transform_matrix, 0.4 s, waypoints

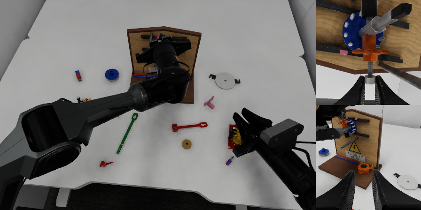R 285 -219 218, 84 52 -17, 53 -85 0, 18. L 494 3 242, 92 24 -30, -30 94 -16, 10. Camera 16 -43 702, 50 5 -87, 10 -99 0
right matrix: 0.149 0.528 0.836 0.285 0.089 -0.849 0.520 -0.219 0.985 -0.003 -0.173 0.218; gripper: 0.018
left matrix: -0.247 -0.297 0.922 0.494 -0.243 0.940 0.238 0.003 -0.938 -0.165 -0.305 0.242; gripper: 0.010

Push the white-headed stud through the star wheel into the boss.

right matrix: 0.150 0.529 0.835 0.285 0.088 -0.849 0.521 -0.219 0.985 -0.005 -0.174 0.218; gripper: 0.019
left matrix: -0.250 -0.289 0.924 0.495 -0.240 0.943 0.229 0.001 -0.938 -0.165 -0.305 0.231; gripper: 0.000
